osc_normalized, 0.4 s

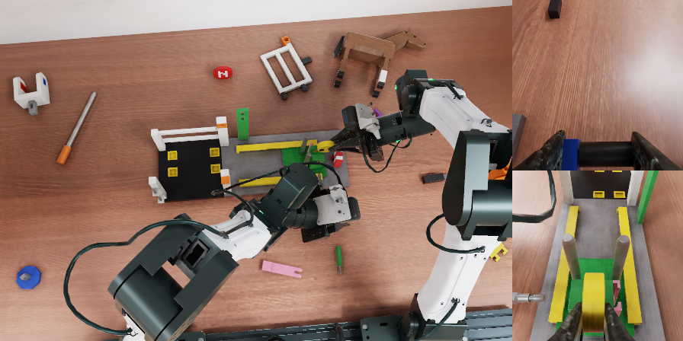R 377 -139 100, -2 87 -49, 100 2 0, 11. L 234 -140 70, 4 -84 -55, -100 -3 -1, 37. Camera 49 61 910, 33 -4 -94, -8 -100 1

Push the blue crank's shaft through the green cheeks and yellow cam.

[0.000, 0.000, 0.000, 0.000, 0.000, 0.000, 1.00, 0.076, 0.006, -0.042, -0.008, 0.011, -0.007, 0.50]
